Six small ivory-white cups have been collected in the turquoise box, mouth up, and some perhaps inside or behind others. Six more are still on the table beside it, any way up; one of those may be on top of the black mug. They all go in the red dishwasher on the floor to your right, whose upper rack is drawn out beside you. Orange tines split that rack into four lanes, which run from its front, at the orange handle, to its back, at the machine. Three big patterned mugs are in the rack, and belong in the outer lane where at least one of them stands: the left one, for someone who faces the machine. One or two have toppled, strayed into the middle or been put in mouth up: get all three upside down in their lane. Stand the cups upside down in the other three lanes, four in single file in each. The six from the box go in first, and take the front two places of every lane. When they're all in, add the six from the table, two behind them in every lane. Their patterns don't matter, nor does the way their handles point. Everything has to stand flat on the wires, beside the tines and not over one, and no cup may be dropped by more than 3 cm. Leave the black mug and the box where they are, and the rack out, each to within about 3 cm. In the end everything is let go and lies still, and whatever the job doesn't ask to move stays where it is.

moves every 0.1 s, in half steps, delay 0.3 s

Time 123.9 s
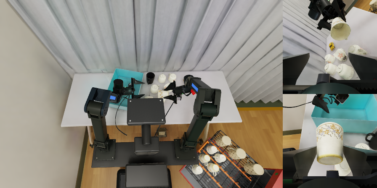C563 R543705353420560506508501600054 L507697362596517521499578438084

R557526450521482483490 L467502515498488500500
R555526448521482483490 L469504517498488502500
R553526448519482483490 L469504517498486502500
R555526448519482485490 L467504515498488502500
R557524448521480485490 L465506515498488500500
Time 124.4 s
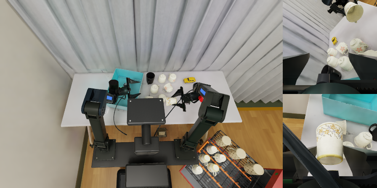C563 R557710342427568509498484599054 L500697365594517529504578438084

R555522448521480483490 L467504515498488500500
R555520448519480483490 L467504515498490500500
R559520451519480483490 L466504513498490500500
R559520451519480483490 L466504513498490500500
R559520451519480483490 L468504511498490500500
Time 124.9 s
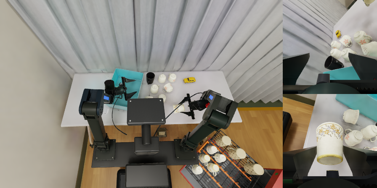C563 R571715331434574512484470594054 L492697369591518537510578439084

R559518451519482483490 L468502511498490500500
R559518451519482483490 L466502511498490500500
R557520450517482483490 L466502513498490500500
R557520450517482483490 L466504513498490500500
R557520450517482483490 L468504513498492500500
